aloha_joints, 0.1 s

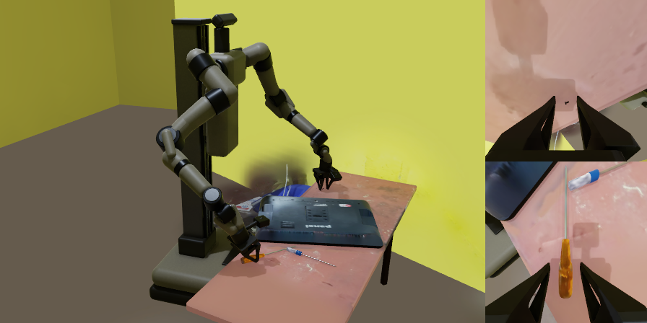R joints 41 49 31 -99 -6 1 -61, 289 -434 22, 29 35 -89, 76 -65 0, 49. L joints -14 35 -39 -84 -12 57 -41, 431 247 12, -1 0 -100, -77 -64 1, 36. Torso joints 477. Base. Camera 671 -1719 851, -29 89 -34, 95 31 0
[-0.236, 0.608, -0.687, -1.464, -0.209, 0.996, -0.716, 0.40, 0.722, 0.848, 0.533, -1.726, -0.109, 0.021, -1.071, 0.55, 0.477, 0.000, 0.000, 0.000]

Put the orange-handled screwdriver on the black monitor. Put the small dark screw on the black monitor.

[-0.236, 0.607, -0.686, -1.466, -0.209, 0.996, -0.716, 0.40, 0.722, 0.848, 0.539, -1.727, -0.109, 0.021, -1.076, 0.55, 0.477, 0.000, 0.000, 0.001]
